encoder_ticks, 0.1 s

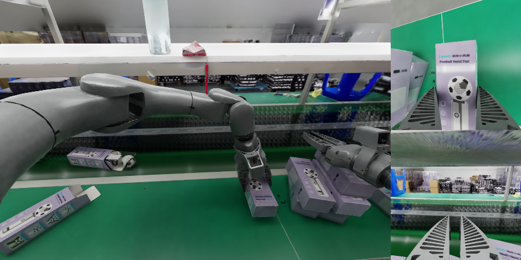R joints -98 -14 43 -142 29 -43 26, 375 -402 251, 98 12 -17, 13 -99 1, 23. L joints -18 7 102 -78 2 -19 -58, 293 -209 72, -3 -33 -94, 0 94 -33, 90. Base. Camera -117 31 577, 85 0 -52, -1 -100 0
936,1893,2542,429,2380,1561,2347,23,1841,2124,3206,1165,2069,1830,1385,90,0,0,2048

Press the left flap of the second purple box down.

941,1892,2546,430,2382,1551,2344,24,1853,2065,3205,1248,2073,1784,1385,78,0,0,2048
